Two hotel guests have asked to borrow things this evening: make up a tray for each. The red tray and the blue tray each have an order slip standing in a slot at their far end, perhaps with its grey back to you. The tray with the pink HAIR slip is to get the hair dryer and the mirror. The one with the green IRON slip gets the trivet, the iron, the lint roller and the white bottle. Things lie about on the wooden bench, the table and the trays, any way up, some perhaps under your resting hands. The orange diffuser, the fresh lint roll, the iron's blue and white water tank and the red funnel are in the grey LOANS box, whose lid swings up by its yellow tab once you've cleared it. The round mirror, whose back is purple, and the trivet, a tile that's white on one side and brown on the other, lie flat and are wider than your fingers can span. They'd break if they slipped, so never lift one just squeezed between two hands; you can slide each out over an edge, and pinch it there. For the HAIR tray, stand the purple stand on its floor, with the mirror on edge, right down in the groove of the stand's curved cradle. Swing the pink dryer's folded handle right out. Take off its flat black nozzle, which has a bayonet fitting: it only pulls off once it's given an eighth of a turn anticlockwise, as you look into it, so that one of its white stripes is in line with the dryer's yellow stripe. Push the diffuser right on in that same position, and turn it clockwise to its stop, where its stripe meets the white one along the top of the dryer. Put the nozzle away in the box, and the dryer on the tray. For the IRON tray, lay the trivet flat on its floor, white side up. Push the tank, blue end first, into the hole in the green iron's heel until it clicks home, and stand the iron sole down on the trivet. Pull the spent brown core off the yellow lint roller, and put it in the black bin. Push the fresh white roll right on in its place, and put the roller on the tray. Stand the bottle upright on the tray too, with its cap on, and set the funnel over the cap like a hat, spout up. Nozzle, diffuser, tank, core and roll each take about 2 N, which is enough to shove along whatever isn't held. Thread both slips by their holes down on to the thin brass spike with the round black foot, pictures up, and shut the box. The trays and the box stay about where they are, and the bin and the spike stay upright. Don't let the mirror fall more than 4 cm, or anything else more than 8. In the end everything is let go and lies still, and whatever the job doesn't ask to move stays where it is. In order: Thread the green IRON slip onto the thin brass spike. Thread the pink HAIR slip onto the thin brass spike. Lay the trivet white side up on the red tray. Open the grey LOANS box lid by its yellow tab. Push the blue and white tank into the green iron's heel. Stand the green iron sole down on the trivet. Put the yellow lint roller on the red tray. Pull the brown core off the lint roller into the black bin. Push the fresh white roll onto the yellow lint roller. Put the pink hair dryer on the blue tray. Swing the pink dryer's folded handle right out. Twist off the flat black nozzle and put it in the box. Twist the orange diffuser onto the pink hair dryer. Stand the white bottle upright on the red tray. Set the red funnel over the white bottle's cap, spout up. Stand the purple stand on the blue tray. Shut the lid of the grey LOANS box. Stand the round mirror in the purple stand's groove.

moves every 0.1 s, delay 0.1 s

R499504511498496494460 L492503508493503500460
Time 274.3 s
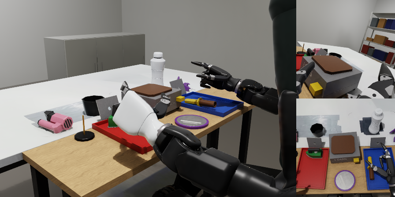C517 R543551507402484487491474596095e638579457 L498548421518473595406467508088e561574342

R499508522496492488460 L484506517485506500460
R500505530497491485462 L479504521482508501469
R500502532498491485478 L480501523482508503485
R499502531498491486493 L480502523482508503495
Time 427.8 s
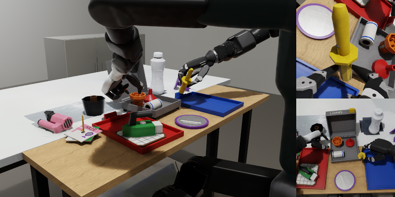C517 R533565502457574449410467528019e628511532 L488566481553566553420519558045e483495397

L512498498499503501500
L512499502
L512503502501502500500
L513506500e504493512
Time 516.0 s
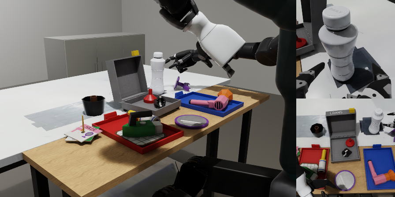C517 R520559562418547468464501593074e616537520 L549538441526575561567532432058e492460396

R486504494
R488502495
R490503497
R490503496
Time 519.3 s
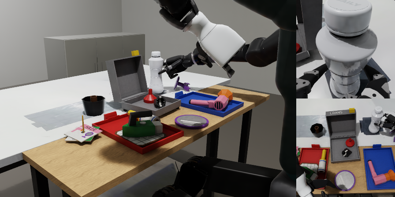C517 R509563557418547467463501593049e607537516 L549538441526575561567532432058e492460396

R522478485
R519490491
R512502500
R506504502
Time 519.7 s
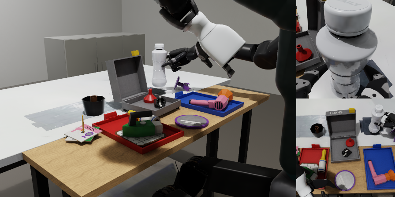C517 R513555552418547467462499593049e614540517 L549538441526575561567532432058e492460396

R503502501
R502501501
R502500501
hold
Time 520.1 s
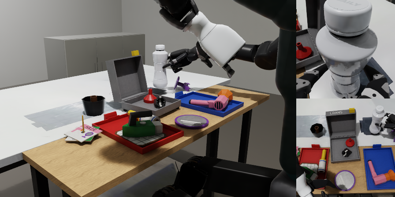C517 R514556552418547467463500593049e615540517 L549538441526575561567532432058e492460396

hold
hold
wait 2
R509494489
R518488479
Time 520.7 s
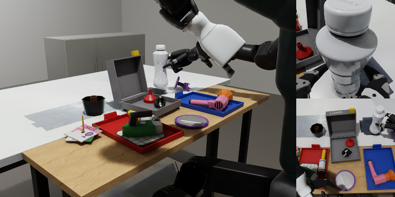C517 R514556552418547468464501593049e617540518 L549538441526575561567532432058e492460396

R517492483
R524494493506500496490
R518479486503501500490
R515479477504498499490
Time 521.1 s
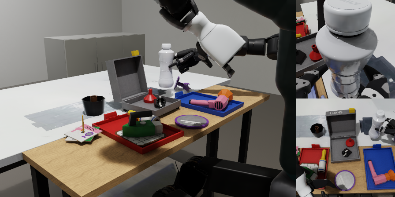C517 R520554543417545467465504593049e629532525 L549538441526575561567532432058e492460396

R509478475505496500490
R504478473504495500490
R500479471502494501490
R494481470502493502490
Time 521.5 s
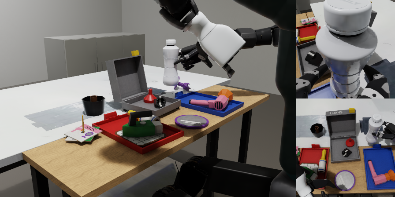C517 R524548531419546463460503592049e633521529 L549538441526575561567532432058e492460396

R491485468502493501490
R489486467501493501490e486481504
R485486466501492501490
R481485466502492502490
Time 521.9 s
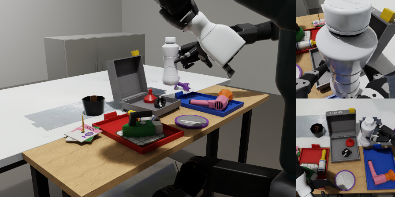C517 R522545519423547457453503588049e631516531 L549538441526575561567532432058e492460396

R480487466501492502490
R479492464500491501490e473487498
R478495464500491501490e470485497
R477490466501491502490
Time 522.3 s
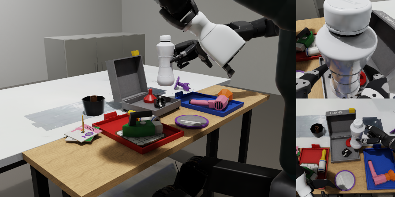C517 R516544507427547450444503583049e623513530 L549538441526575561567532432058e492460396

R475489468501492503490
R474493466501491502490
R476497466500491501490e467488491
R475497466500491502490e465485490
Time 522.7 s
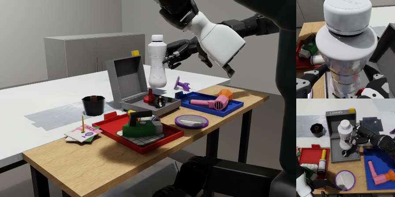C517 R508542496432546443436502577049e612511528 L549538441526575561567532432058e492460396

R473496467502491502490
R473494468501491502490
R474498465500490502490
R473501466501490502490e465492482
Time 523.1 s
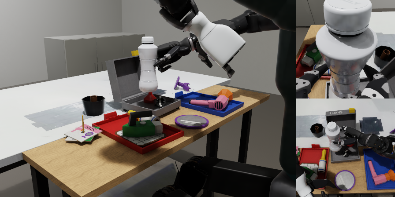C517 R499542485438545436429502570049e601508524 L549538441526575561567532432058e492460396

R475503467501491501490e465491481
R474501467501491501490
R473501465500491502490
R475505466501491501490
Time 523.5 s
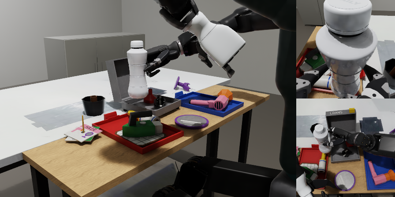C517 R490545475445545430422501562049e590507518 L549538441526575561567532432058e492460396

R478509467501492501490
R480509471501493501490
R484510474500494501490
R488509479500495501490
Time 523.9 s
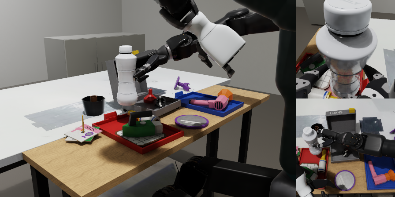C517 R482548465451545425417501555049e581510510 L549538441526575561567532432058e492460396

R493506485500496500490
R495508489
R496509492
R498510493
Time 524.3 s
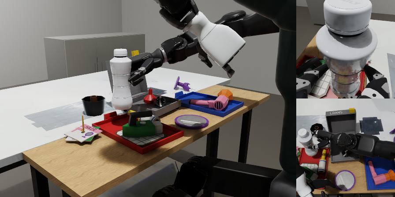C517 R479550461453545424415500553049e577512505 L549538441526575561567532432058e492460396

R499509493
R498509494
R498508494
R498508493
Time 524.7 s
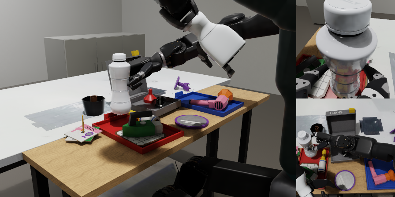C517 R478553460453545424415500552049e576514504 L549538441526575561567532432058e492460396

R499506494
R500503496
R500502497
R500501498
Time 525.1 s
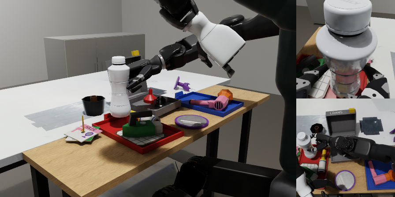C517 R478555459453545424415501552049e575516502 L549538441526575561567532432058e492460396

R500501498
R500500498
R500500498
hold
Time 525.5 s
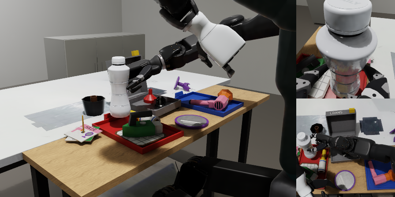C517 R478555459454545423414500552049e575516502 L549538441526575561567532432058e492460396

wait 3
R499503500
R499506499
R499508499
R499509498
R499509498
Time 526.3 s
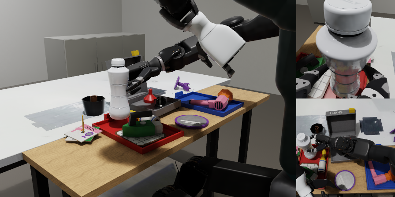C517 R478557458454545423414500551049e575517501 L549538441526575561567532432058e492460396

R500506498
R500506498
R499507499
R499509499
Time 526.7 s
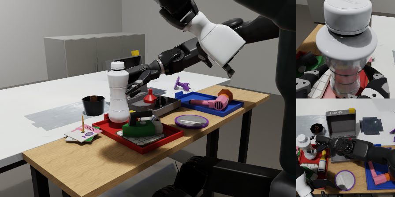C517 R477559458454545423414500551049e574519500 L549538441526575561567532432058e492460396

R499508499501500500490
R500507499
R500507499
R500506500
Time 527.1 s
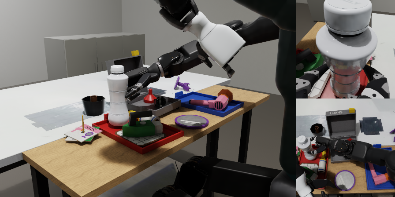C517 R477562458454546424414499551049e574520498 L549538441526575561567532432058e492460396

R500507500
R500507499
R501505499
R501503499
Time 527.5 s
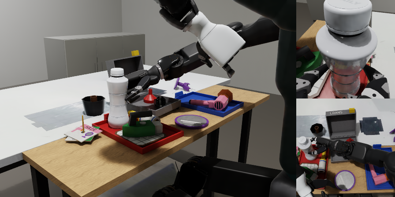C517 R477564458454545424414499551049e574522497 L549538441526575561567532432058e492460396

R501503500
R501503500
R501503499
R501503500
R501502500
R500500500
R500500500
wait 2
R500500500500500500537
R500500500500500500537
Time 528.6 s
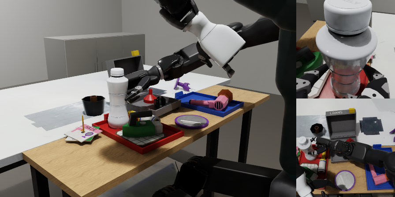C517 R477564458454545424414499551050e574522497 L549538441526575561567532432059e492460396

R500500500500500500524
R500499500500500500505
hold
hold
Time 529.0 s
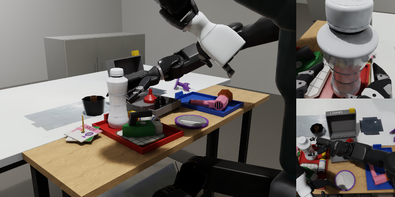C517 R477564458454545424414499551074e574522498 L549538441526575561567532432059e492460396

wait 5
R505496510
R511491519
R516490531
R518489538
R514490532
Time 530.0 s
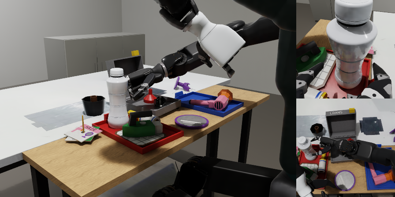C517 R482562463455545423414500550074e578520503 L549538441526575561567532432059e492460396

R514491532502505501500
R516491533502507501500
R517493532502506500500
R517495537502508500500
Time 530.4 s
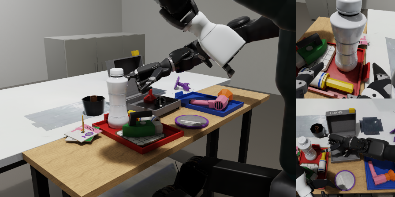C517 R487559473451546426416498555074e585517512 L549538441526575561567532432059e492460396

R518496538503510500500e528498521
R518498534502509499500e527500518
R519500535502510500500
R519505537503511499500
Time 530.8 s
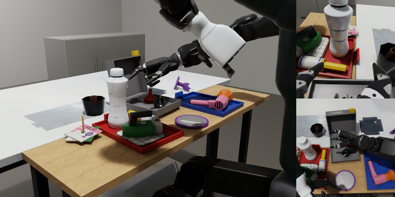C517 R493557486443549434423496564074e594515519 L549538441526575561567532432059e492460396

R518505534502510499500
R517507532502510500500
R516509531502510500500
R515510527502508499500
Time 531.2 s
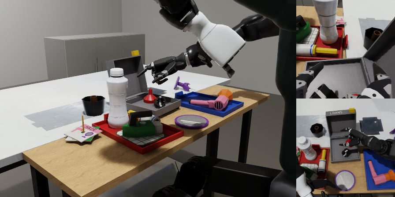C517 R499559498434551445433493574074e601515523 L549538441526575561567532432059e492460396

R512508521501506499500
R508507516501505499500
R506508514501504499500e503497502
R505507511e502497502
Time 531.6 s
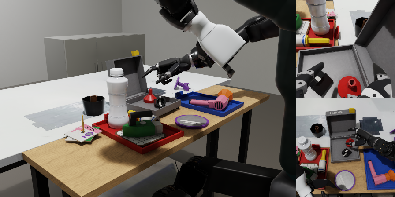C517 R502562506431553451439493579074e606516525 L549538441526575561567532432059e492460396

R504504509
R502501510500502501500
R502502508
R502503507500502501500
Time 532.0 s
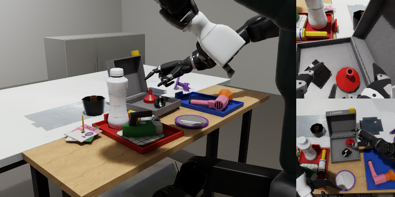C517 R504564509430554453440493580074e606515525 L549538441526575561567532432059e492460396

R503503508
R503503506
R502502505
R501501503
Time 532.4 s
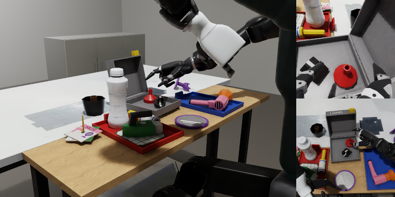C517 R504565511429554454442492581074e607516525 L549538441526575561567532432059e492460396

Re499496500
Re498496500
hold
R498496501
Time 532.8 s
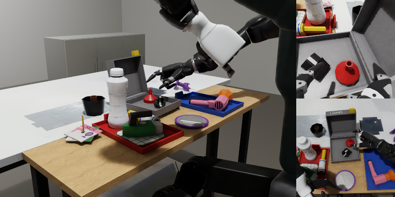C517 R505567511430554454441493580074e607516525 L549538441526575561567532432059e492460396

R499497501
hold
hold
hold
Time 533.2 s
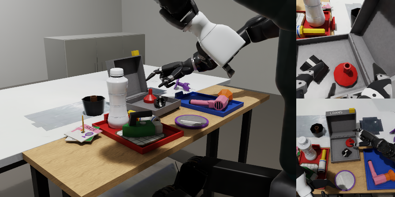C517 R505566511429553454441492581074e607516525 L549538441526575561567532432059e492460396

hold
hold
hold
R497507500500501500460
R495511501500501500460
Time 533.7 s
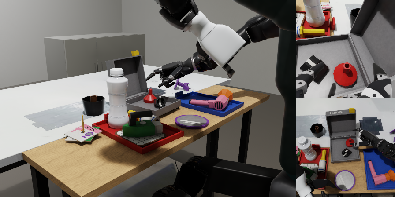C517 R505565512429553454442492581065e607516525 L549538441526575561567532432059e492460396

R495512498500500499482
R496513494
R497513494
R497512494
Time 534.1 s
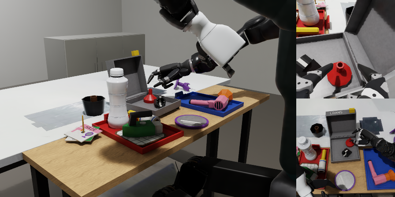C517 R502567513428553456444491582037e605517524 L549538441526575561567532432059e492460396

R498511494
R498510494
R498511494
R498511494
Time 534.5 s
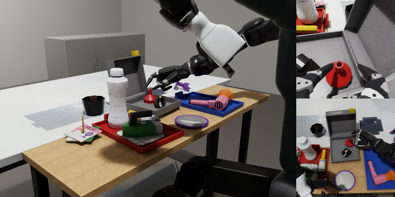C517 R501570513428553456444491582037e603519523 L549538441526575561567532432059e492460396

R500509494
R500506495
R501504496
R501503496
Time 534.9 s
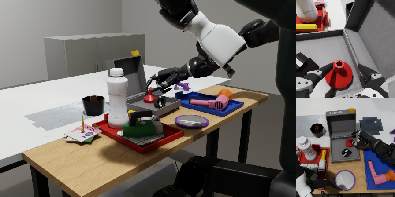C517 R501572512428553456444492582037e603520522 L549538441526575561567532432059e492460396

R501503496
R501503496
R501503497
R500502498
R500502498
